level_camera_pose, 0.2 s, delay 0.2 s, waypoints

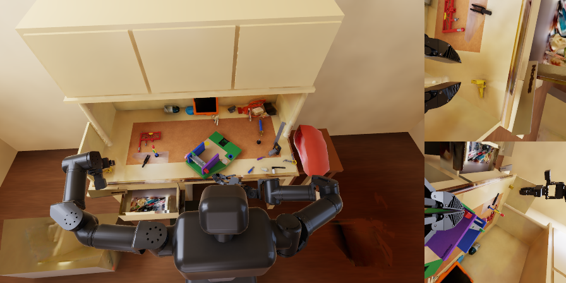R -1 1151 535, -86 17 48, 35 -50 80, 0. L -601 1140 609, -10 88 47, -97 1 -24, 34. Camera 1249, -1 83 55, 100 1 0
R500788384414517548535450580000 L350785402490588547403501476034

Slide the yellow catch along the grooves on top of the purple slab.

R500788384414517548534451580000 L343789401490587548402500479034
